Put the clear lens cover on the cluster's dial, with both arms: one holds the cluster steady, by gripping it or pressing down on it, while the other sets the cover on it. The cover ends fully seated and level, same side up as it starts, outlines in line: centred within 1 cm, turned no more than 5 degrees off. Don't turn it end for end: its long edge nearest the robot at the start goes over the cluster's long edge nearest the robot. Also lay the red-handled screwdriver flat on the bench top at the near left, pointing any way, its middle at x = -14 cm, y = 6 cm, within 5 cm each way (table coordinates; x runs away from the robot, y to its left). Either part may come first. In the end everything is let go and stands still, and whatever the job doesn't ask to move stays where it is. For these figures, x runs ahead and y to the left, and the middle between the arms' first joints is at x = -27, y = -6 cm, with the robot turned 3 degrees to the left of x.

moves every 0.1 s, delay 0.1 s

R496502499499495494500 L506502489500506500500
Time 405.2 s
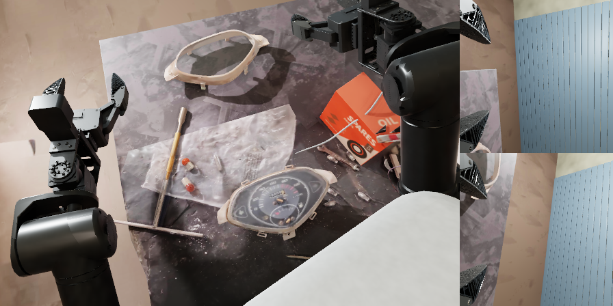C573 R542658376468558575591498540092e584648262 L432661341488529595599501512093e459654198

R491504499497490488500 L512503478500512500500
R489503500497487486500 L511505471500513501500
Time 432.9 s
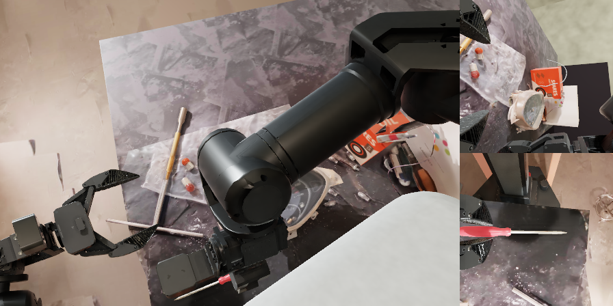C573 R502686243493598479462517591018e561597301 L469668279587524543542507410093e428634169

R496514496
R500513499
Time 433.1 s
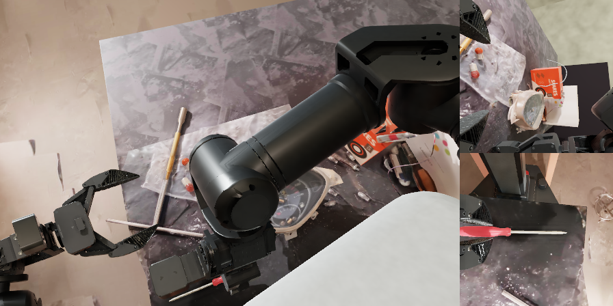C573 R500690242493597479462517591018e559600299 L469668279587524543542507410093e428634169

R501510499
R501506498
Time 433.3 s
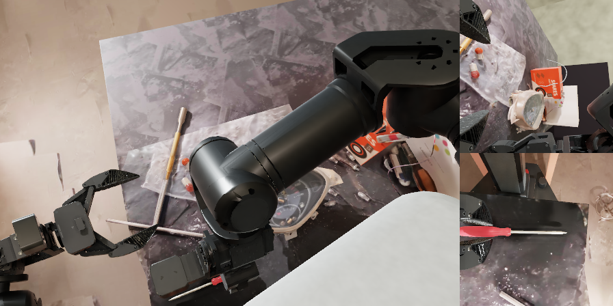C573 R500693242493598479462517591018e559601299 L469668279587524543542507410093e428634169

R500503499500500500522
R500502499500500500522
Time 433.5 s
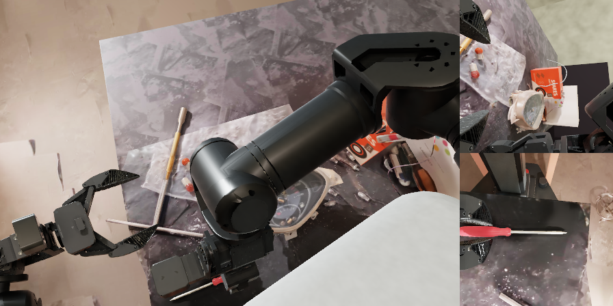C573 R500693242493597479462517591018e559602299 L469668279587524543542507410093e428634169

R500500499500500500519
R500498499500500500508
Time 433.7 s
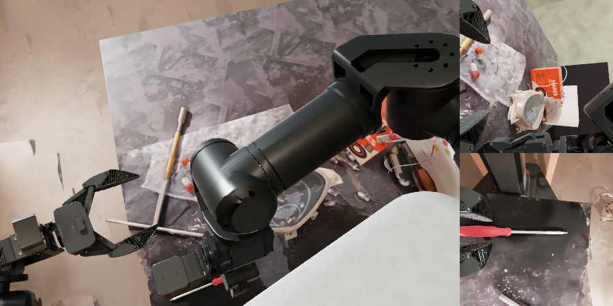C573 R500694242494597479462517591033e559602299 L469668279587524543542507410093e428634169

R501489502500500500505
R501481504
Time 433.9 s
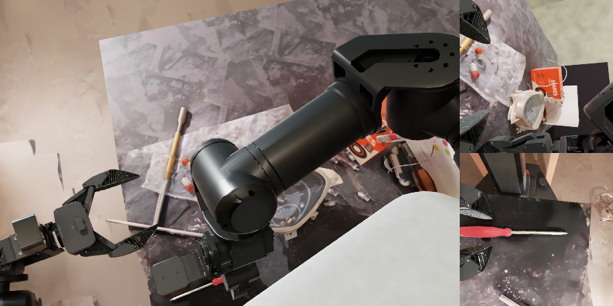C573 R501693242494597478463518591038e559602299 L469668279587524543542507410093e428634169

R500466509500500501508
R501455511500500500506
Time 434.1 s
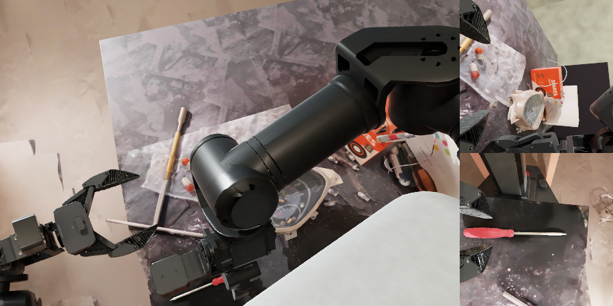C573 R501689243494597478463519591041e559598300 L469668279587524543542507410093e428634169

R500456513501500501505
R500462512
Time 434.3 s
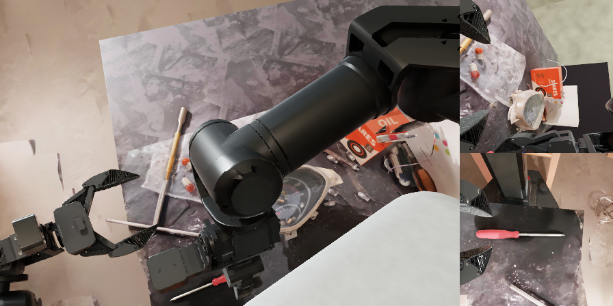C573 R502680244494597477463519591045e560593302 L469668279587524543542507410093e428634169

R500479507
R498492504e499487501
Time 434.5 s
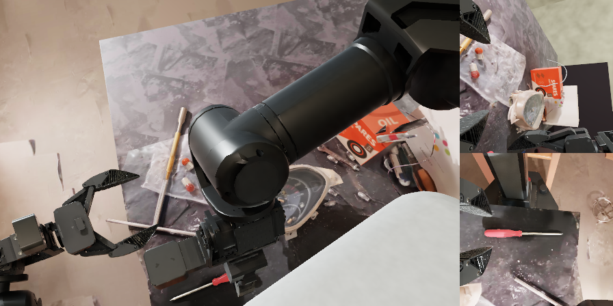C573 R502674246494597478463519591046e561588303 L469668279587524543542507410093e428634169

Re499493500
hold
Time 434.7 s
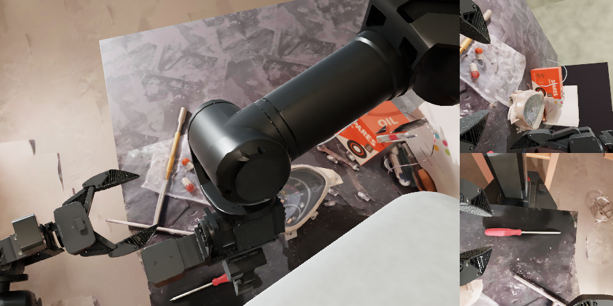C573 R501673247493597478463518591046e561586303 L469668279587524543542507410093e428634169

hold
hold
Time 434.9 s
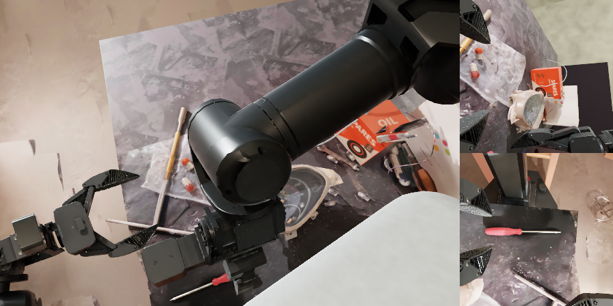C573 R501673247493597478463518591046e561586303 L469668279587524543542507410093e428634169

hold
hold
